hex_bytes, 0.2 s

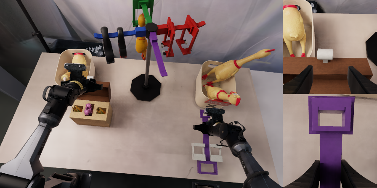R 336 799 216, 1 94 33, 100 1 -6, 26. L -221 640 374, 6 74 67, 100 0 -9, 49. Camera 902, 2 90 44, 100 -2 0

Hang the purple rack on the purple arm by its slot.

83D70A75685A910797FFF73D8707437FB7B87EC7F3
